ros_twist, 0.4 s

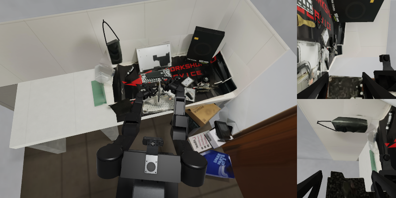R 625 -40 261, 50 86 1, 3 0 -100, 76. L 627 -19 127, 55 -84 0, -2 -1 100, 52. Camera -40 12 1292, 43 3 -90, 8 -100 1

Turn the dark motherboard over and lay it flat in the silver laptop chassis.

right_twist: {linear: {x: 0.000, y: 0.000, z: 0.000}, angular: {x: 0.00, y: 0.00, z: 0.00}}
right_gripper: {position: 0.075}
left_twist: {linear: {x: 0.000, y: 0.000, z: 0.000}, angular: {x: 0.00, y: 0.00, z: 0.00}}
left_gripper: {position: 0.040}
